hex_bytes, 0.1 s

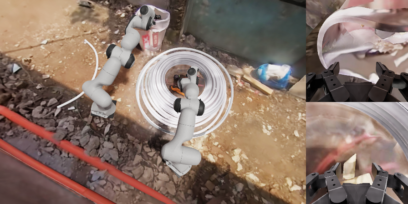R 417 1538 848, 25 92 30, 93 -14 -35, 60. L 22 1202 1314, 27 77 58, -96 17 22, 72. Camera 1614, 0 93 35, 100 0 0

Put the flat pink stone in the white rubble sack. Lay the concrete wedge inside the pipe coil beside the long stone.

8648126C180B7DB8144A574284770A8027F2801287
